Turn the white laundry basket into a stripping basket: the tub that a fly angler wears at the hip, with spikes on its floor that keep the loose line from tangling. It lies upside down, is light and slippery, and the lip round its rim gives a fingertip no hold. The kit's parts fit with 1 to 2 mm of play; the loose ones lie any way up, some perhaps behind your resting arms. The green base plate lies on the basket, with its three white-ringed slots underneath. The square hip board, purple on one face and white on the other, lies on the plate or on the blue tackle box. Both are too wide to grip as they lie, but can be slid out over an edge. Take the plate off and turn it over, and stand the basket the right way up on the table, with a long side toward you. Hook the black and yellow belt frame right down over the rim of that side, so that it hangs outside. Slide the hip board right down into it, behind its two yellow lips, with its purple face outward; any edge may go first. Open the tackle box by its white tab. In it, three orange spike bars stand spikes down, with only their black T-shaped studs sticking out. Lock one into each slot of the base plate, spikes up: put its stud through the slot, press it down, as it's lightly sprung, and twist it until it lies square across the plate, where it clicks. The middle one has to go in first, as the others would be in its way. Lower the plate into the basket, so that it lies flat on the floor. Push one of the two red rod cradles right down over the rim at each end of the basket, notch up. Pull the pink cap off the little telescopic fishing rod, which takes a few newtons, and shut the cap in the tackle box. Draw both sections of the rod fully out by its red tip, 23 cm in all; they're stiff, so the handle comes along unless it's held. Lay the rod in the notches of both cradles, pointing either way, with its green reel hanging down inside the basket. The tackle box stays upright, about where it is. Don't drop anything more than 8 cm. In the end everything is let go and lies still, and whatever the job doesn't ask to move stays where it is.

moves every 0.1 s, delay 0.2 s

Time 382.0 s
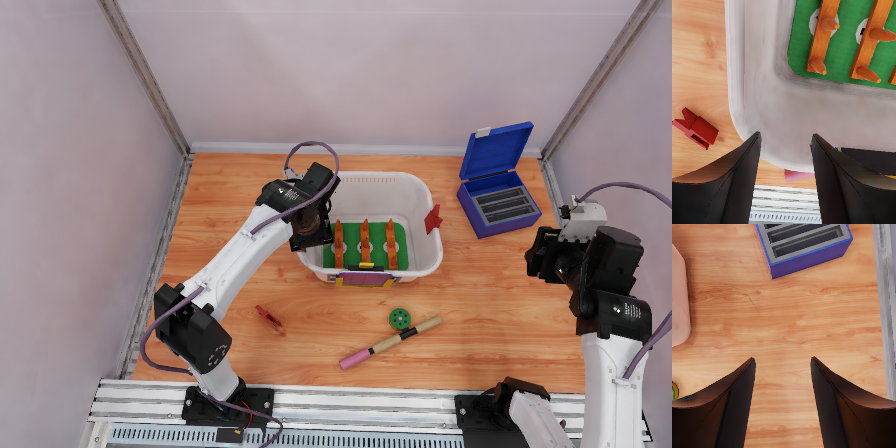C559 R604682339505558581600500493044 L486699352503594534597489520040

L479487469483486488500
L480491469483486488500
L479499468481485488500
L477506465480484488500
L478514465479483487500
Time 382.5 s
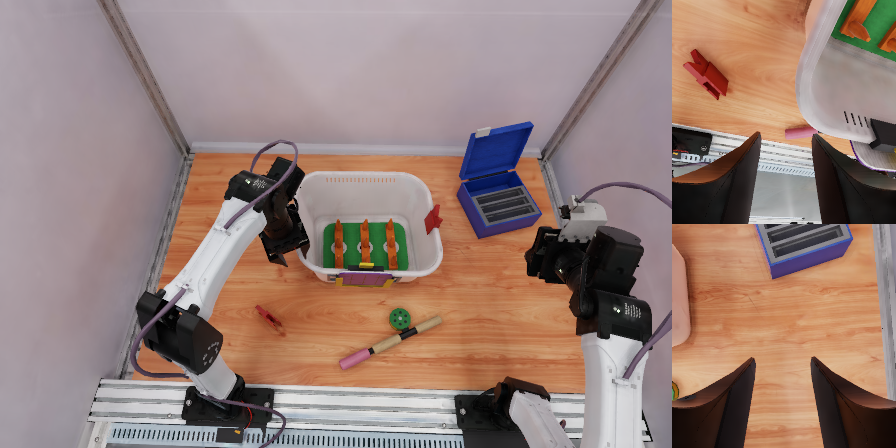C559 R604682339505558581600500493044 L475697343509599513591487539040

L480518467479483487500
L483521470480484487500
L485523474482485487500
L491516481488489489500
L492518485490490489500
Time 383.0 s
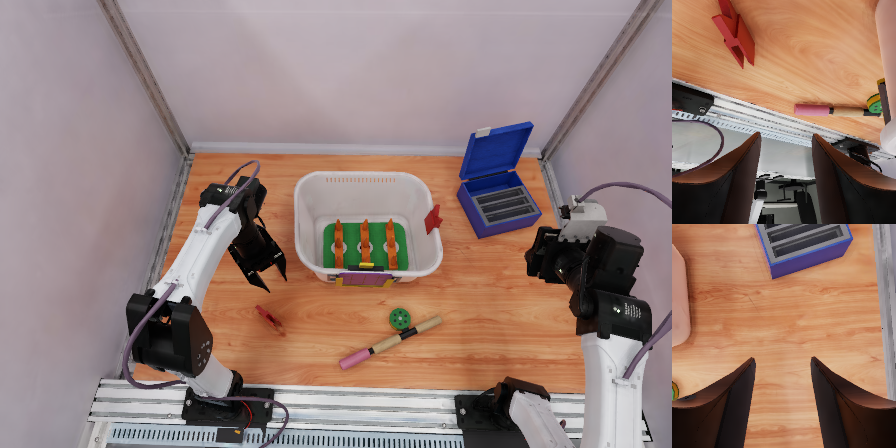C559 R604682339505558581600500493044 L464707332518597487579493560040

L493522489491491489500
L492525488491491489500
L492526490491492490500
L495524494493493491500
L497522496494494492500
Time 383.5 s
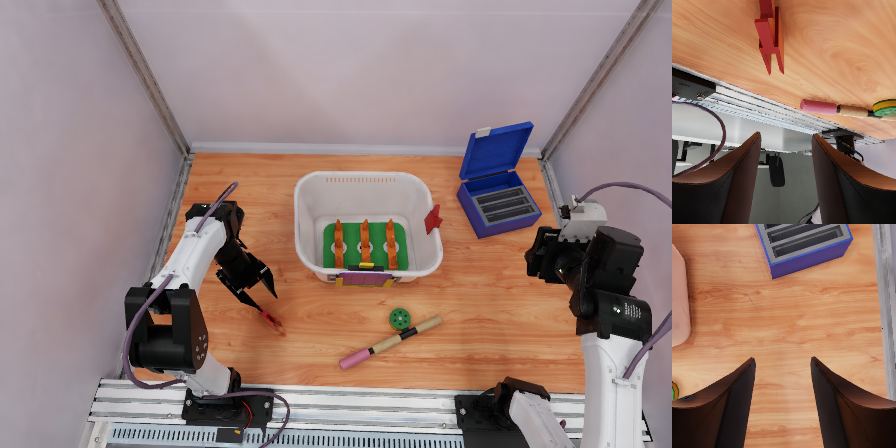C559 R604682339505558581600500493044 L459718325529592475569498572040

L498518497495495493500
L499512498496496494500
L501509500498497495500
L502508500499498496500
L502507499499498496500
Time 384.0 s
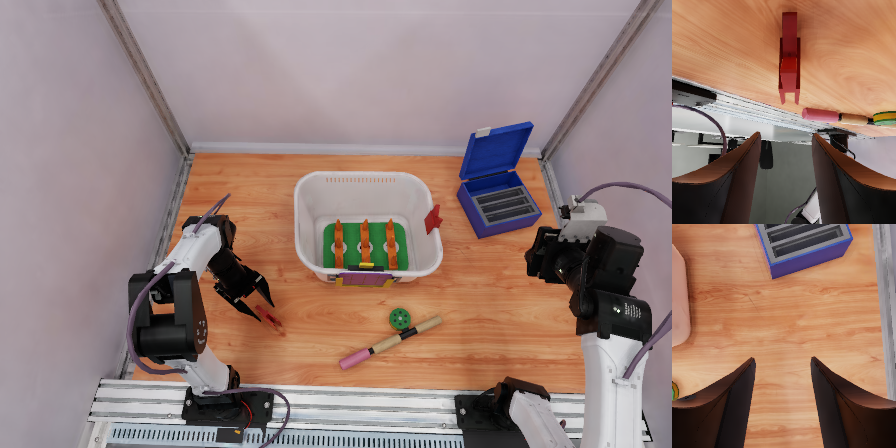C559 R604682339505558581600500493044 L457727323535589469565501576040

L502507499498498496500
L502507499498498496500
L502507499498498496500
L502504499499498496500
L502501499499498496500
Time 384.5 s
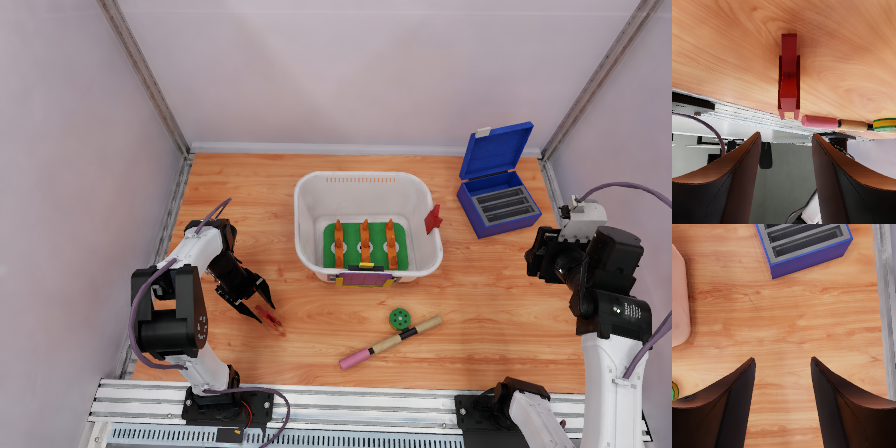C559 R604682339505558581600500493044 L456731323535588469565500576040

L502499499499498496500
L502497499498498496500
L502497498498498496500
L502497498498498496500
L502496498498498497500
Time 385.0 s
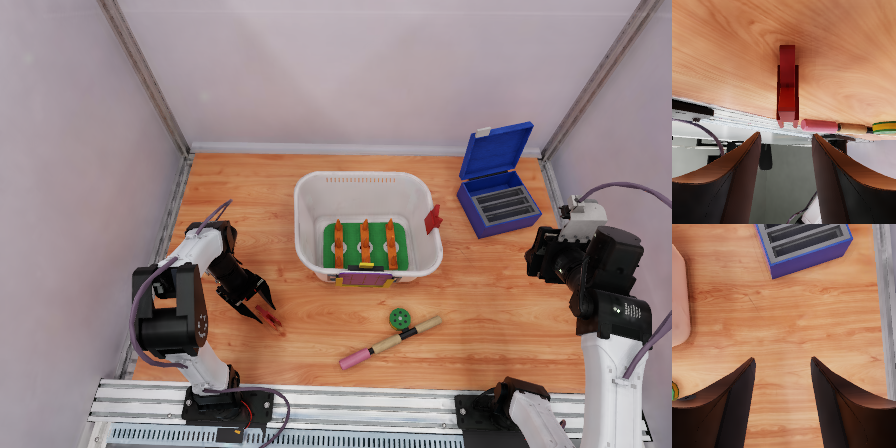C559 R604682339505558581600500493044 L456732323536589470565499576040

L502496498498498497500
L502496498498498497500
L502496498498498497500
L502496498498498497500
L502497497498499497500
L502497497498499497500
L501497497498500498500
L501498496
L501498496
L501498496
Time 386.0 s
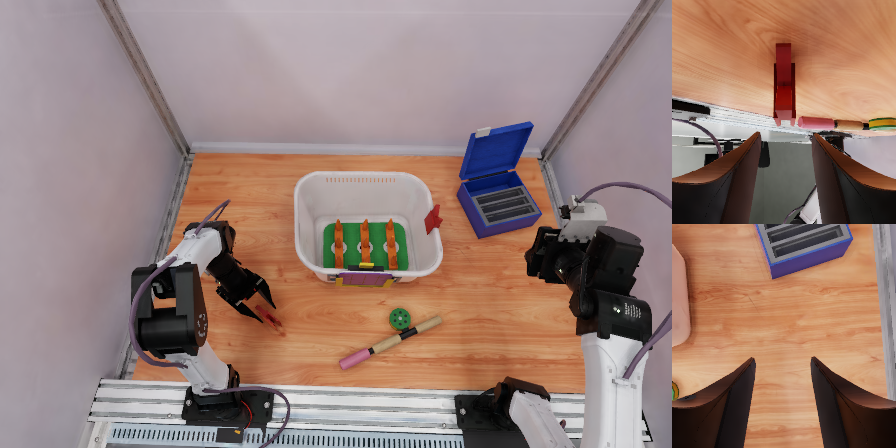C559 R604682339505558581600500493044 L457732323538588471564498577040

L501498496
L501498496
L501498496
L500498497
L500499497
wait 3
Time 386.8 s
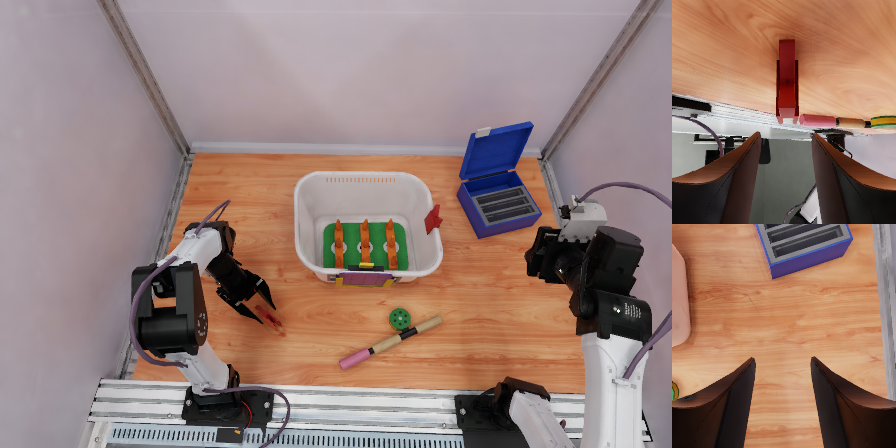C559 R604682339505558581600500493044 L457732323538587469564499577040

L499506502
L498514504
L498519505
L497523507
L498521508504500501500
L498519509505500501500
L498517508505500501500
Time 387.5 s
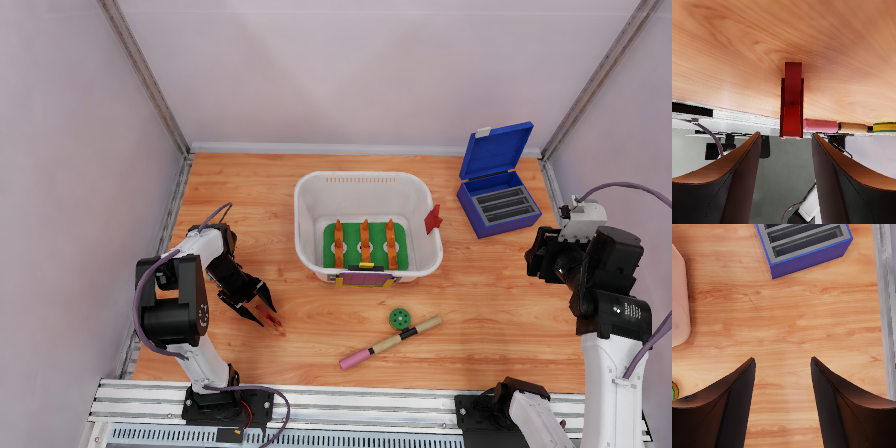C559 R604682339505558581600500493044 L457736322539585466564502577040

L498517508504500501500
L498513507503500501500
L499509506503500501500
L499505506504500501460
L499504505504500501460
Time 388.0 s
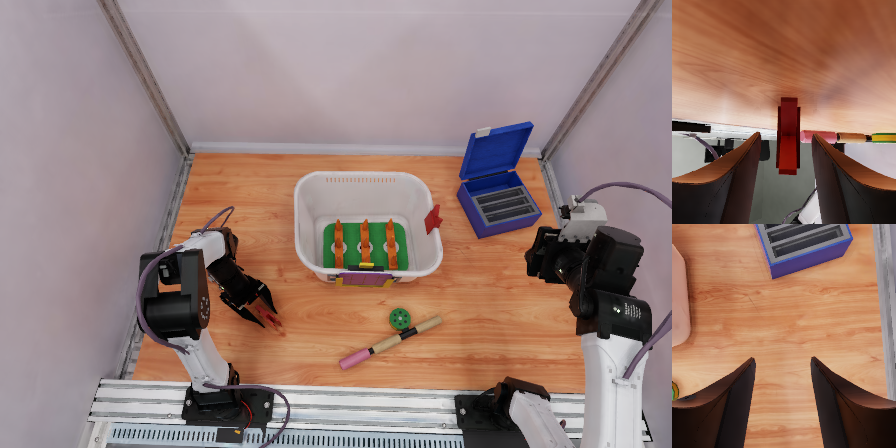C559 R604682339505558581600500493044 L456741323539586467564501577040

L499504505503500501475
L499503505503500501485
L499503505503500501485
L499503504503500501485
L499503504503500501490
L499503504503500501490
L498491504503500501490
L498479503503500501490
L498464502503500501490
L498450502503500501490
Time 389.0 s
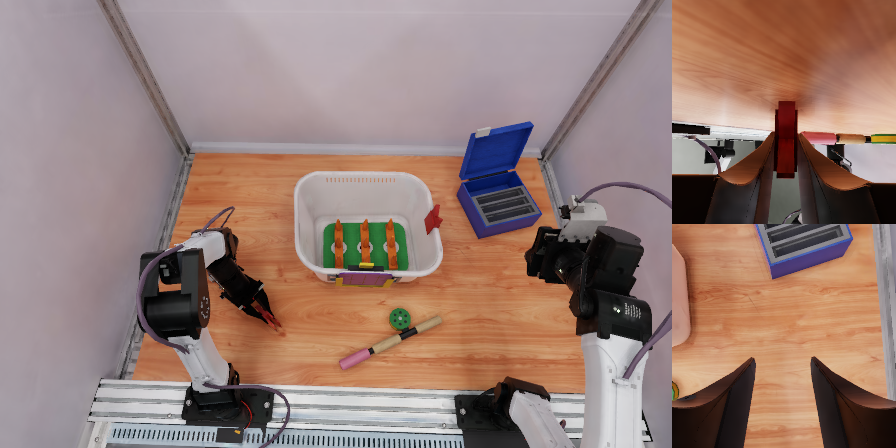C559 R604682339505558581600500493044 L456741323539586467564501577016

L498450507507501502490
L498456507509502503490
L499464509513504506490
L500467513516506508490
L500467520521508511490
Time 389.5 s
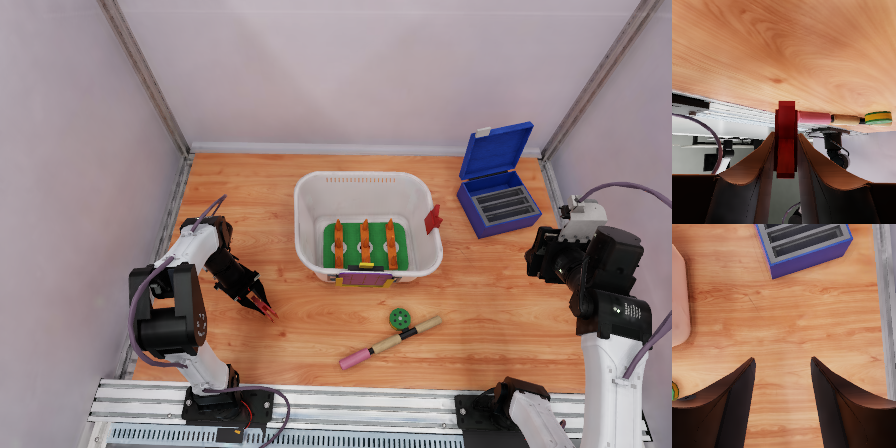C559 R604682339505558581600500493044 L456728325539588472564496577016

L501466524524509512490
L500466526525508513490
L500466528526507514490
L500465530527506514490
L501465533528506514490
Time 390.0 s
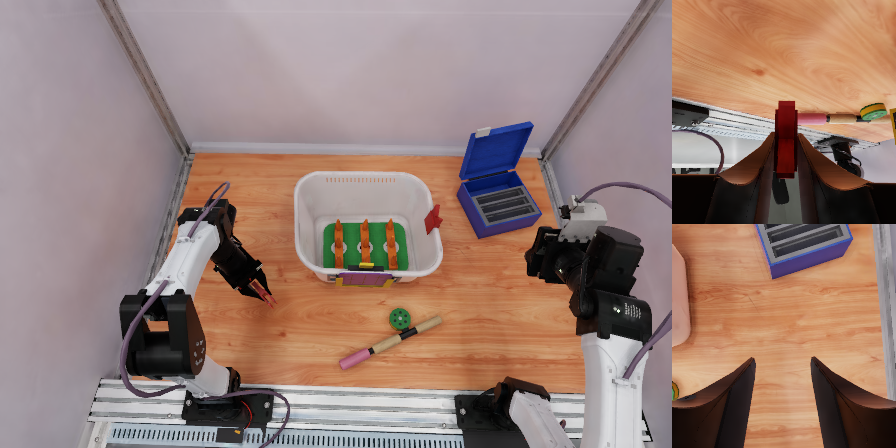C559 R604682339505558581600500493044 L458717331530595490572485568016

L501464536529505514490
L501464540530504513490
L503463543531504513490
L504461545533504513490
L505460546534504512490
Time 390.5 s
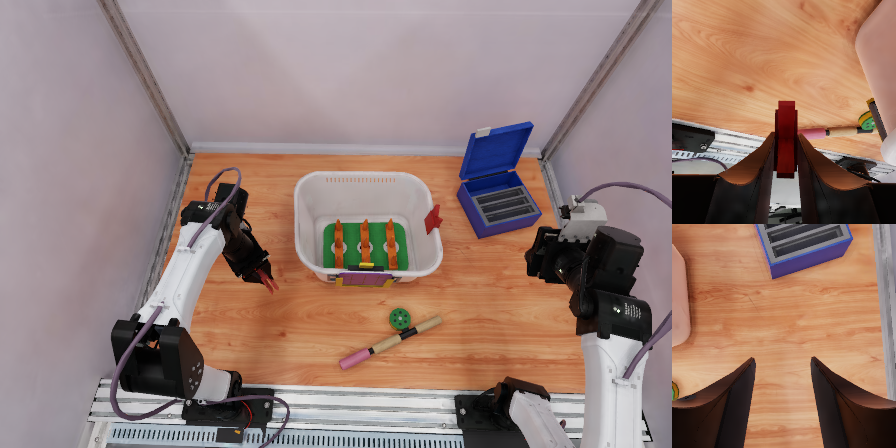C559 R604682339505558581600500493044 L460708338518598511581479554016

L505458548535504512490
L506457549536504511490
L507456551537505511490
L508456552538506511490
L509454553539506511490
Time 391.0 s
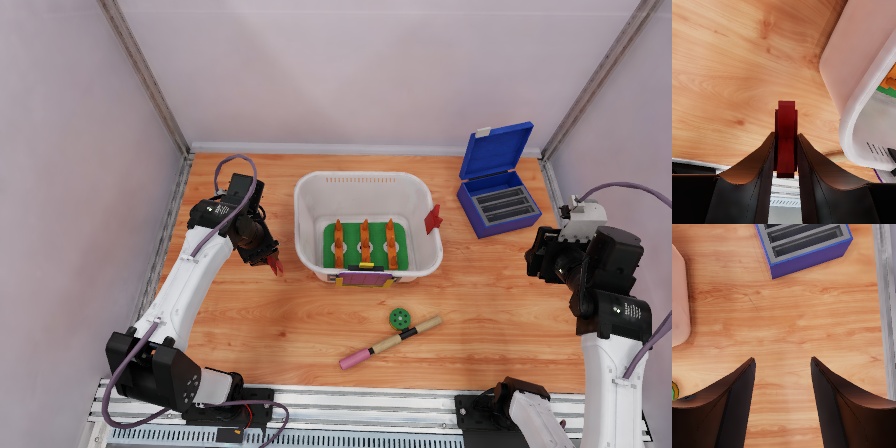C559 R604682339505558581600500493044 L463700347509593535588476540016

L510455554539505510490
L511455553539505510490
L511460550538504509490
L510463547536504509490
L506466538530502506490
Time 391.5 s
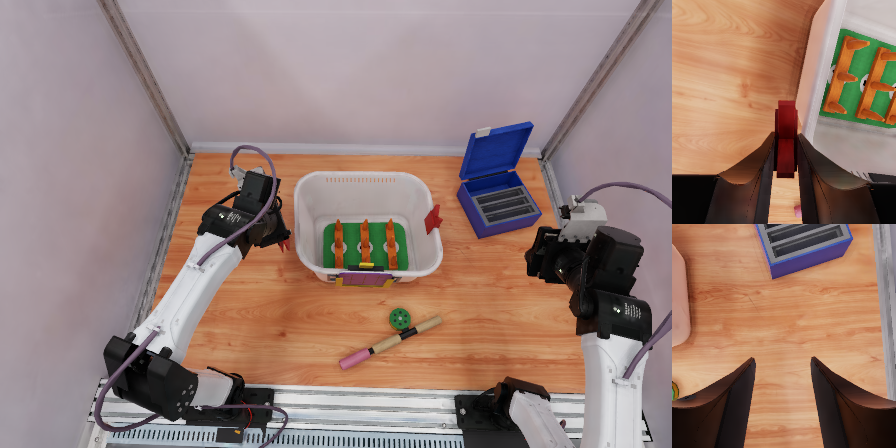C559 R604682339505558581600500493044 L468694359506580560595477522016

L506464537529501504490
L507463534528501503490
L508465532527501503490
L508465527524500502490
L506467524522499501490
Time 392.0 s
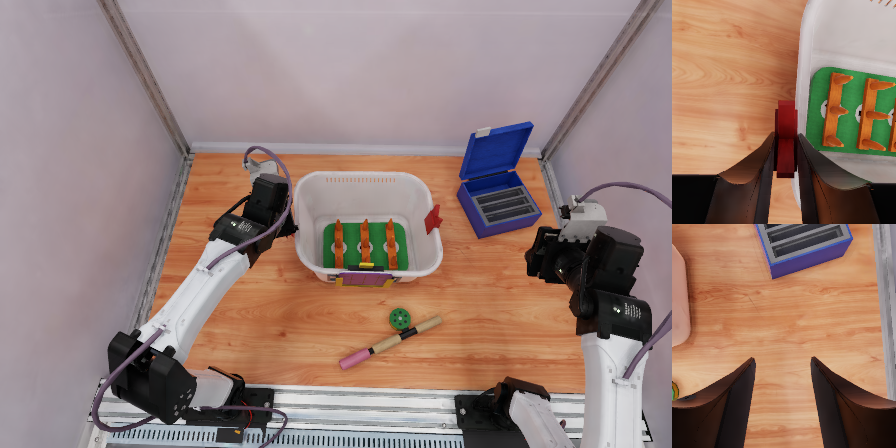C559 R604682339505558581600500493044 L471694367505568574598481511016

L505470521520498500490
L505475519519498499490
L505477518518498499490
L505479516517498499490
L504479514515498499490
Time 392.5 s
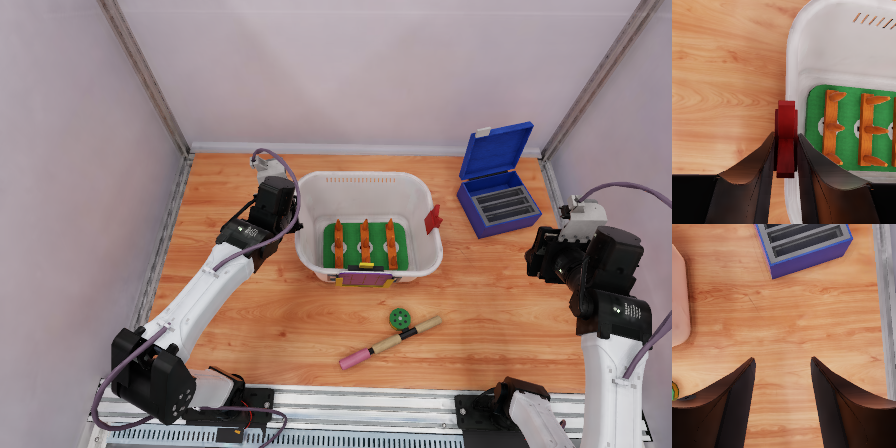C559 R604682339505558581600500493044 L473693371505560580598483506016

L503479511513498499490
L502479510511498499490
L501479508510498498490
L501479508510497498490
L501478508510497498490
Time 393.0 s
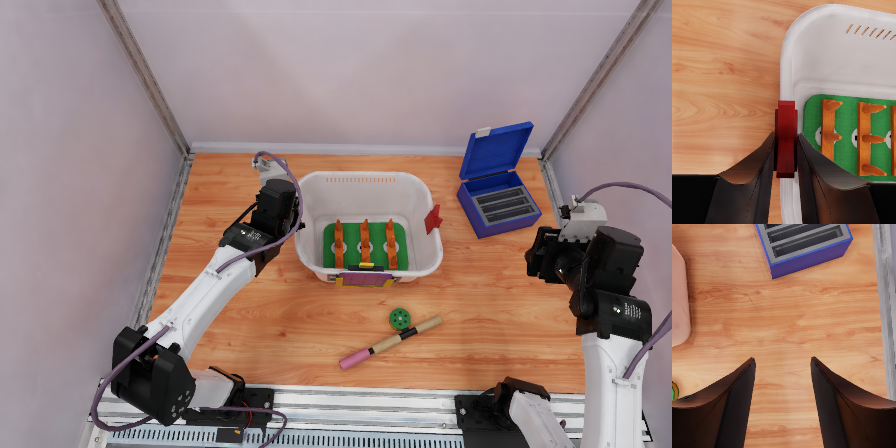C559 R604682339505558581600500493044 L474693373505556583598483505016

L501479508510497498490
L501479508510497498490
L501479508510497498490
L501479508510497498490
L501479508510497498490
L501479508510498498490
L501479508509498498490
L501482506508499498490
L501486505506499498490
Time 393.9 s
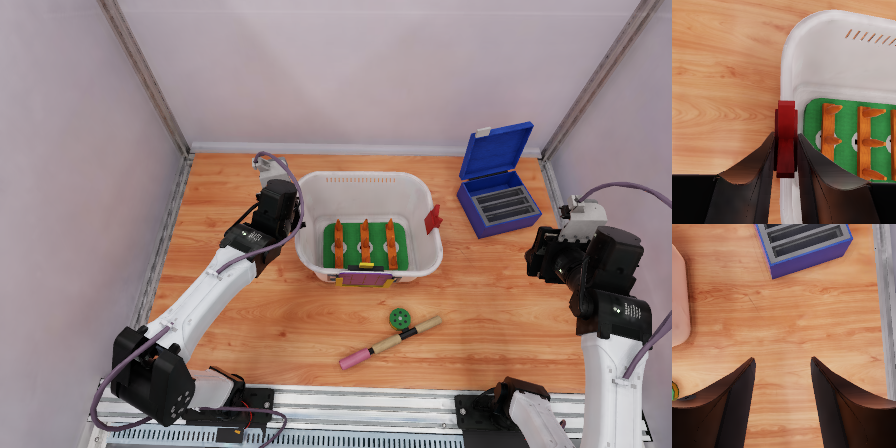C559 R604682339505558581600500493044 L474692373504554584598483506016

L502487505505500498490
L502488504505500498490
L502488504505500498490
L502488504505500499490
L502489504504500499490
L502489504504500499490
L502489504504500498490
L502489504504500498490
L502489504504500498490
L502489504504500498490
L502489504504500498490
L502492503504500498490
L502496502503500498490
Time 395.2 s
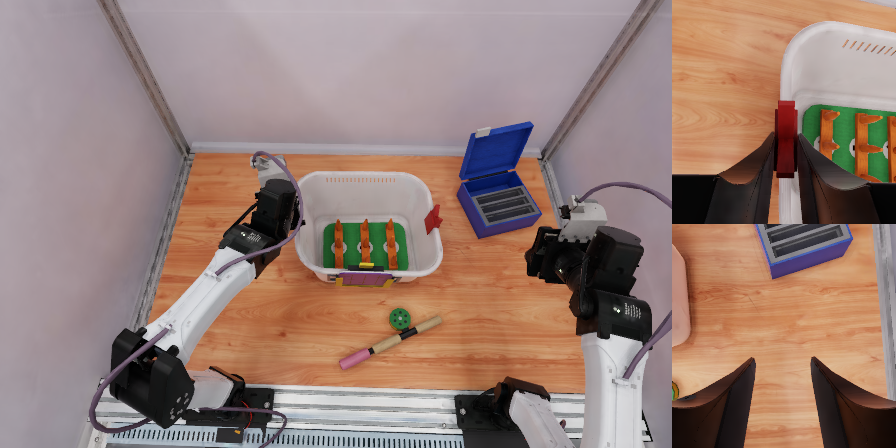C559 R604682339505558581600500493044 L473691374504552586598483506016

L501499501
L501506500
L501510499
L501510499
L502509500
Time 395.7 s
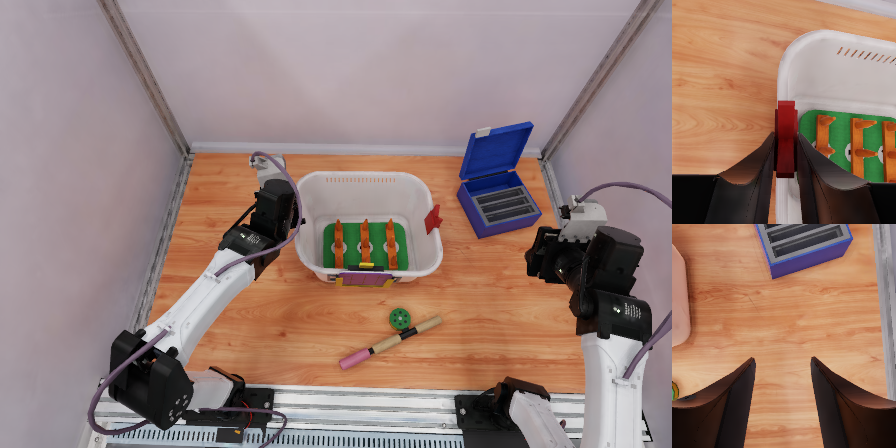C559 R604682339505558581600500493044 L474690375504549587598481506016

L503508500
L503507500
L503509500
L502509501
L502509501
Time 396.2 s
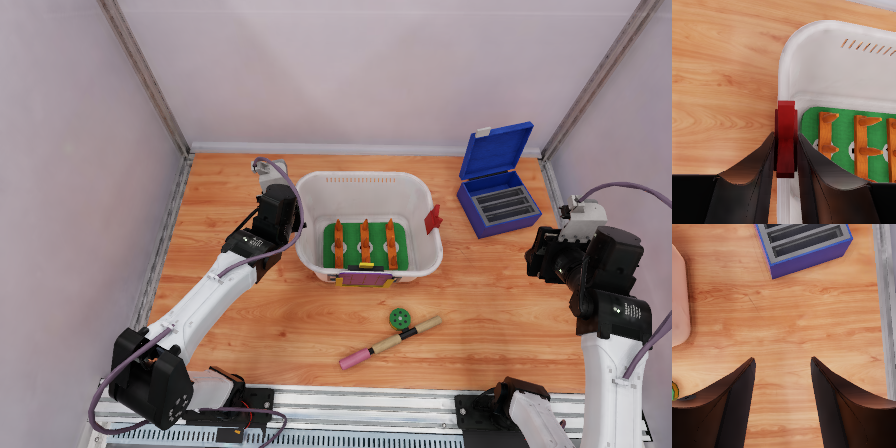C559 R604682339505558581600500493044 L474693374505549587598482505016

L502510501
L503511501
L503511501
L503512501
L503513501
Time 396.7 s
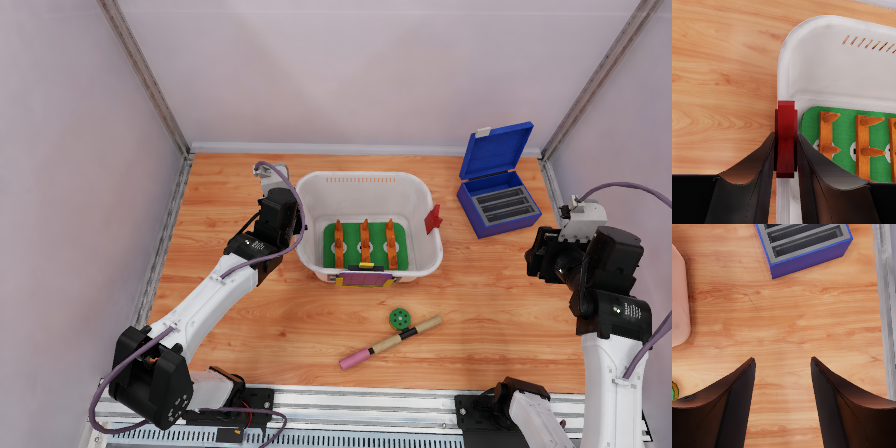C559 R604682339505558581600500493044 L475696374505549587598481505016

L503514502
L503515502
L503516502
L503516502
L503519501
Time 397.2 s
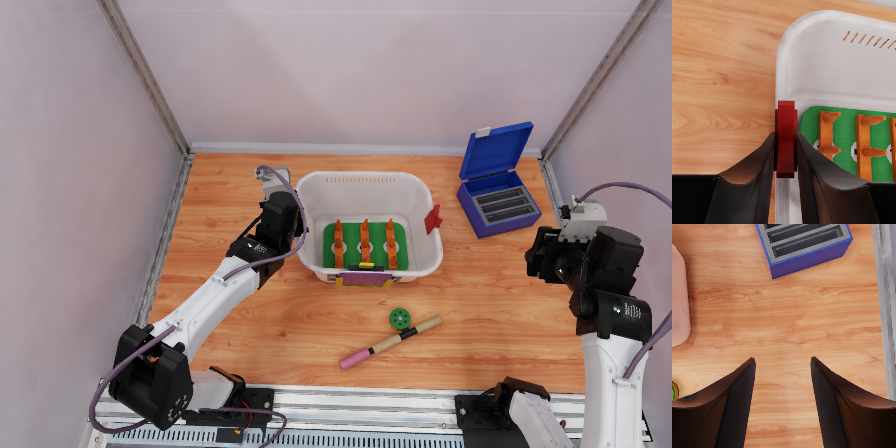C559 R604682339505558581600500493044 L475697374505548588598481505016

L503519501
L503519501
L502520500
L501520500
L501519499
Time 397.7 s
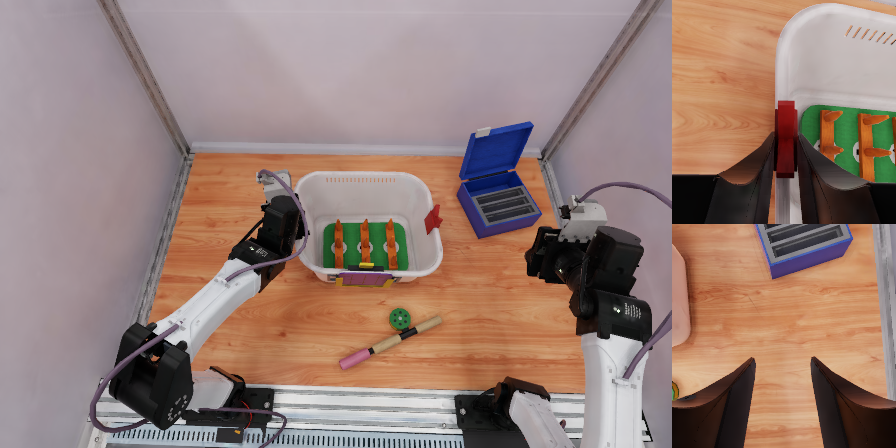C559 R604682339505558581600500493044 L475700374505547588598481504016

L500519498
L499520498
L499520497497499500490
L498521496497499500490
L498524494496499500490
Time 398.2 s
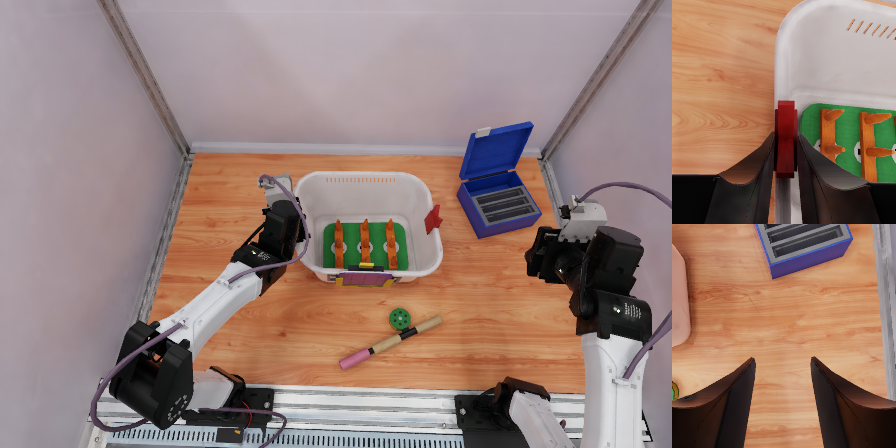C559 R604682339505558581600500493044 L476702374506546589598480504016

L500500500500500500490
L500500500500500500490
hold
hold
L500504499497500501490
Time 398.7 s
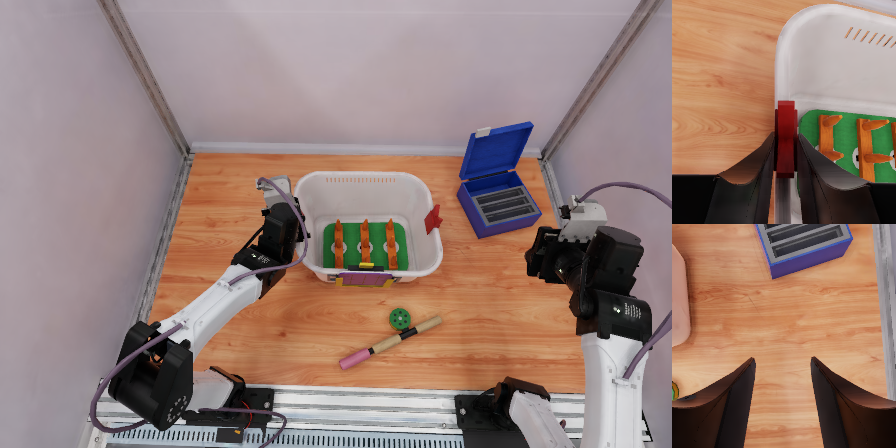C559 R604682339505558581600500493044 L476702374505543590598479504016

L500507498495499501490
L499510497493499502490
L499513496491499502490
L499513496492499502490
L499512497493499501490
L500507500493499501523
L500502502494499501523
L500502502494499501521
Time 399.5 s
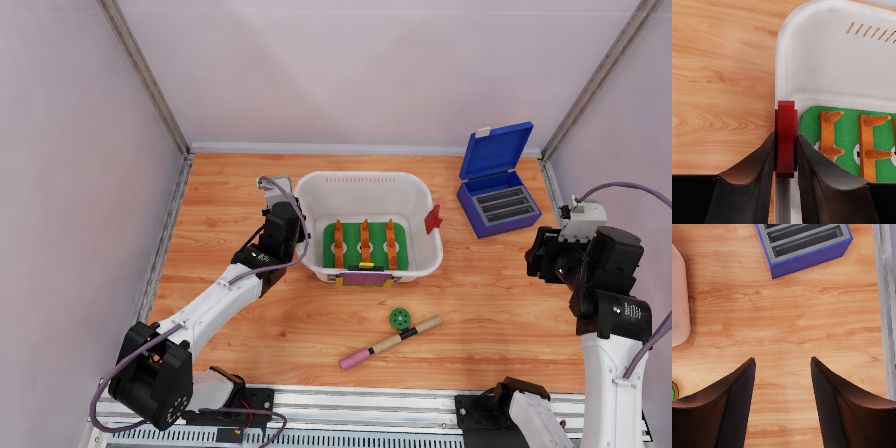C559 R604682339505558581600500493044 L476702374505545589598480505017

L500504502495499501500
L499497496495499501500
L499487491495499501500
L499472486496499500500
L499459481497499500500
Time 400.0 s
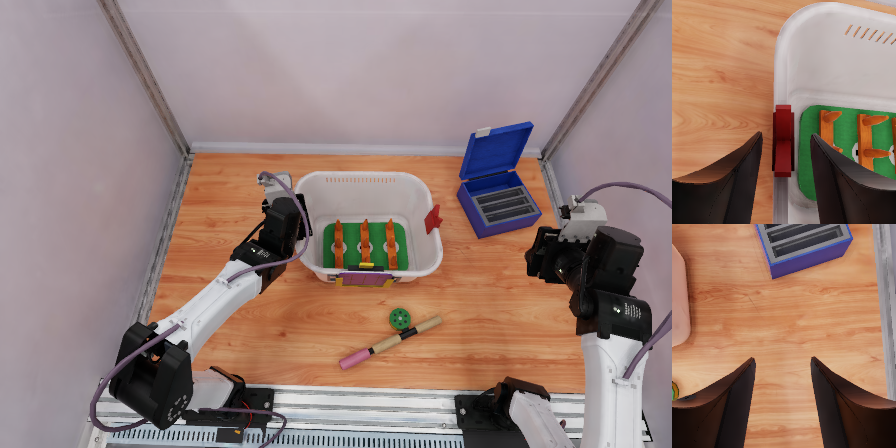C559 R604682339505558581600500493044 L476700374505547588598481505038

L502457473496501502500
L503463466493503505500
L508483459488508510500
L511501453484511515500
L510513456483511516500
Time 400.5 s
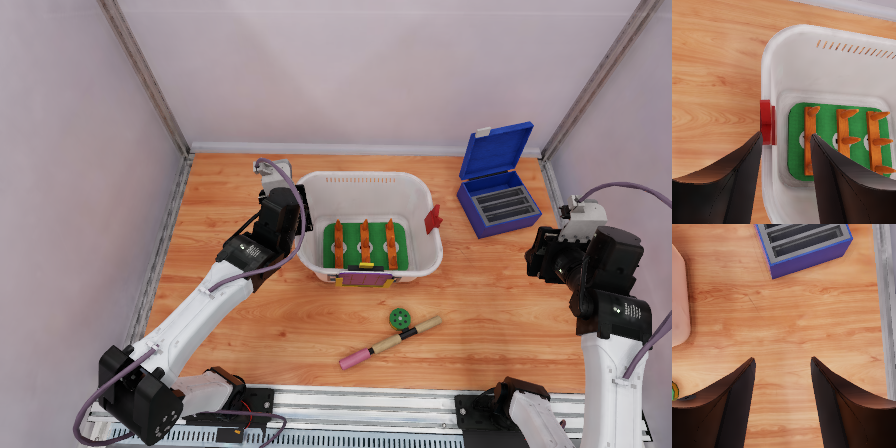C559 R604682339505558581600500493044 L478683367508546588598482501038

L507516461485510516500
L506515464486510517500
L508514464487511517500
L513516461486513518506
L516521460485514520506
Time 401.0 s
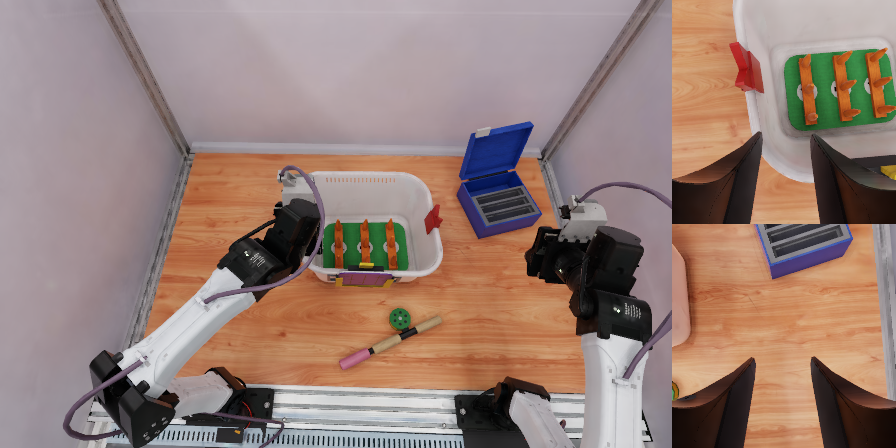C559 R604682339505558581600500493044 L485683353513559580599495488038

L509522471487510518500
L509525472487510518500
L509525472488510519500
L507519477490508516500
L512522474490510516500
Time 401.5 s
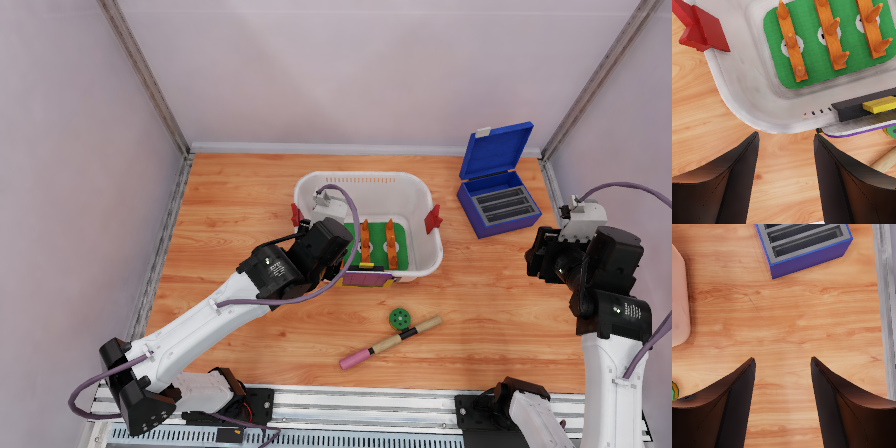C559 R604682339505558581600500493044 L493688340516570570595507470043

L512525474489510517500
L509521478491508515500
L514524476490510516500
L514526475489510517500
L511522478490509515500
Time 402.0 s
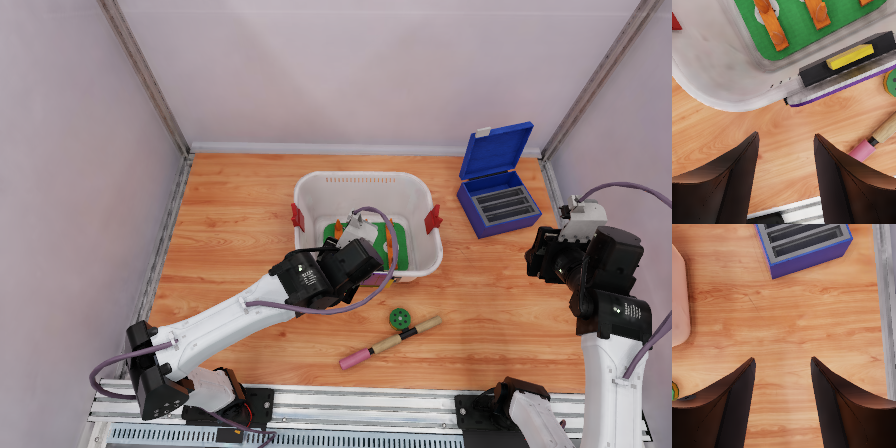C559 R604682339505558581600500493044 L500694331515578560588517456043

L515527476489511516505
L515529474489511517505
L514525477489511515500
L517528475488512516500
L516530475487512517500
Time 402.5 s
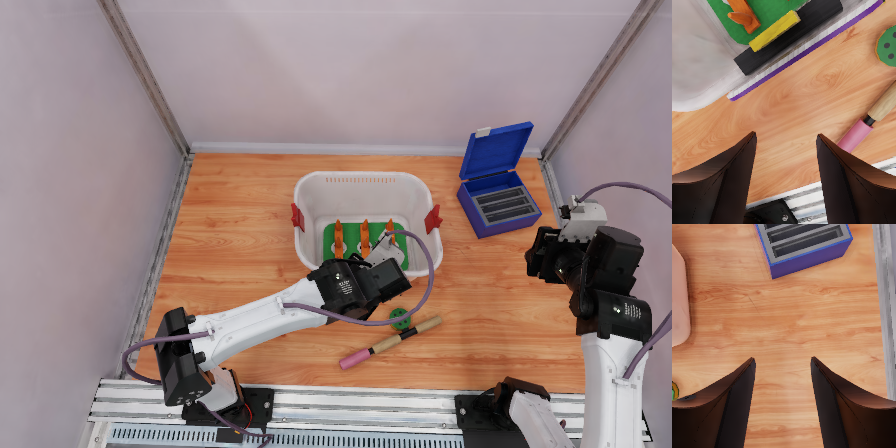C559 R604682339505558581600500493044 L509702324511584553579525444047

L514526478489511515500
L516529475488512516500
L515531475487513517500
L514526479488511516500
L516529478488512517500
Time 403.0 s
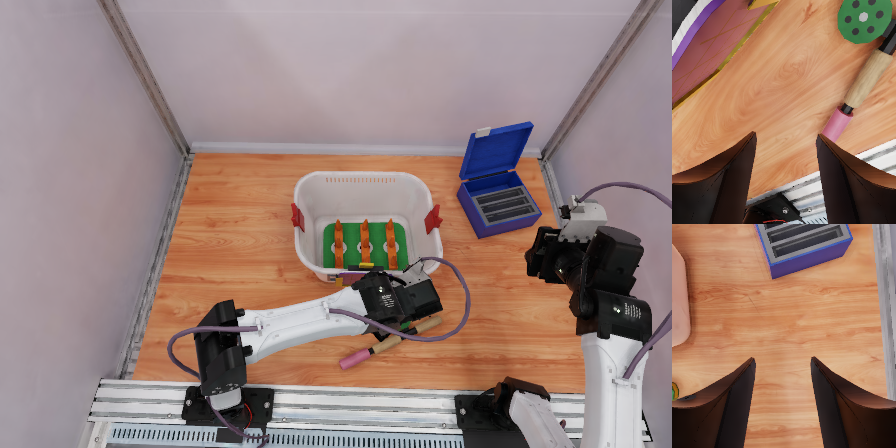C559 R604682339505558581600500493044 L518711317506590544566529431047

L514530477487513518500
L511526479488511517500
L508526480489511517500
L503524483489509516500
L501521485490508515500
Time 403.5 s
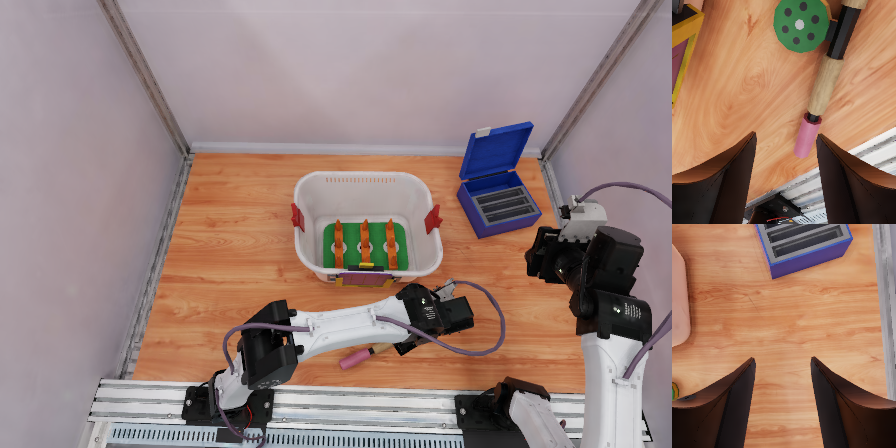C559 R604682339505558581600500493044 L529720311501594535552530420047

L499519486491507514500
L494516487492505513500
L490515488493504511500
L488514490494502510500
L487515492495501509500
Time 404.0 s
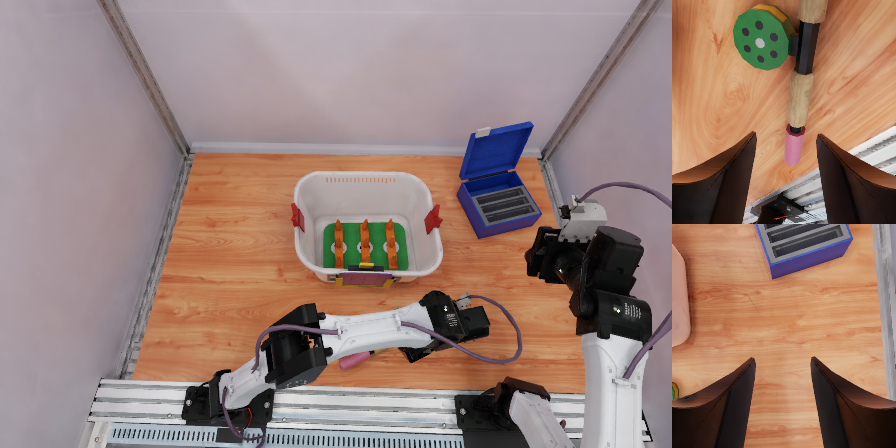C559 R604682339505558581600500493044 L535726309496595530543529414047

L487517492495501509500
L488520492495501509500
L488523492495501509500
L488521492495501509500
L487519492495501509500
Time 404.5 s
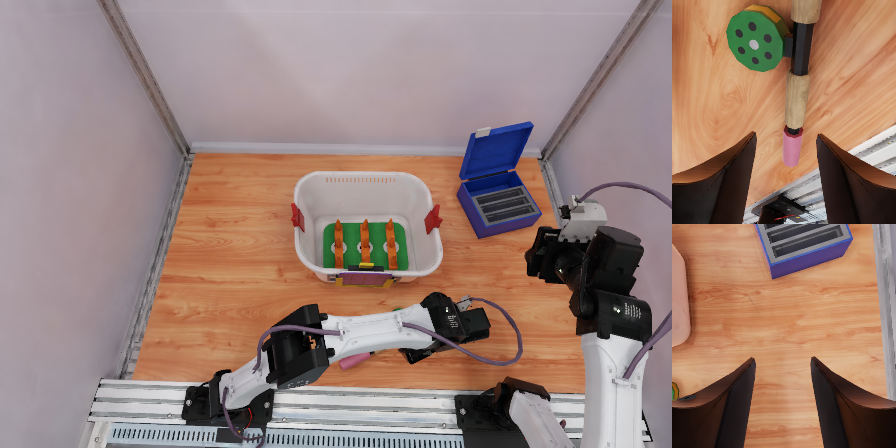C559 R604682339505558581600500493044 L535727308496595530542528414047

L487516492496501509500
L487514492496501509500
L487514492496501509500
L487514493496501509500
L487514493496501509500
